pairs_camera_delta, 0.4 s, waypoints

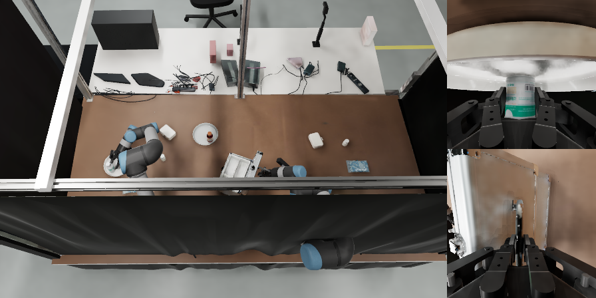R 231 156 1960, -65 11 76, 68 54 50, 10. L -750 111 2202, -50 86 4, 83 49 -25, 38. Camera 2055, 0 -45 -89

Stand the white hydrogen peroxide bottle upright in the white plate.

R: position x=+0 y=+1 z=+1 rotation rx=+0.0 ry=+0.1 rz=-0.1 grip=-10 | L: position x=+0 y=+2 z=+4 rotation rx=-0.3 ry=-0.3 rz=-0.1 grip=+20
